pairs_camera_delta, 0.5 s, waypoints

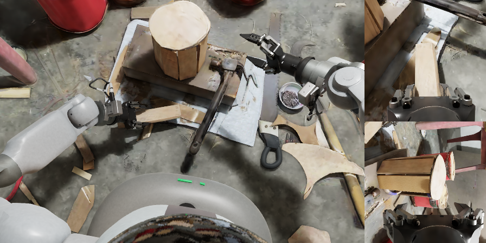R 173 -206 963, -72 -44 54, -33 -47 -82, 95. L -119 -18 1235, 57 2 82, 18 97 -15, 47. Camera 1265, 0 -24 -97

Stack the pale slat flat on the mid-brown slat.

R: position x=+0 y=+0 z=+0 grip=+1 | L: position x=+77 y=-18 z=+16 rotation rx=-1.0 ry=+5.1 rz=+19.6 grip=-45
